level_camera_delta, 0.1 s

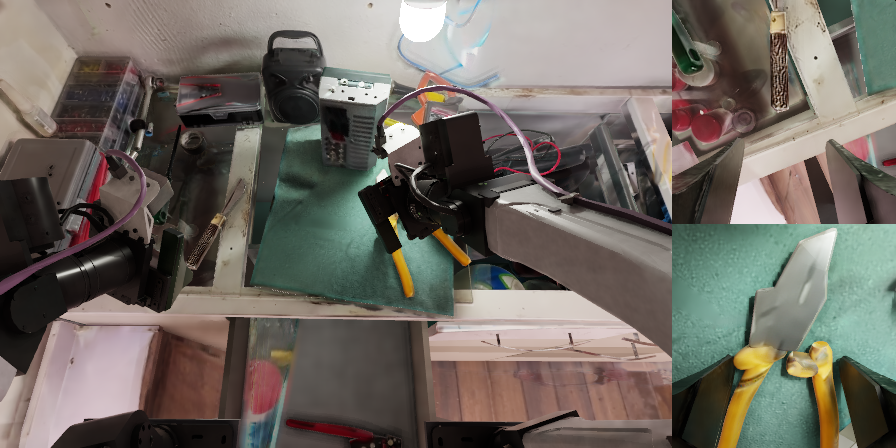R 106 548 256, -31 83 47, 84 0 55, 86. L -238 488 159, 27 77 57, 91 -1 -42, 66. Camera 568, 0 91 41, 100 0 0

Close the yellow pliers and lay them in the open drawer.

R501502497498500500501 L500515509499497500499
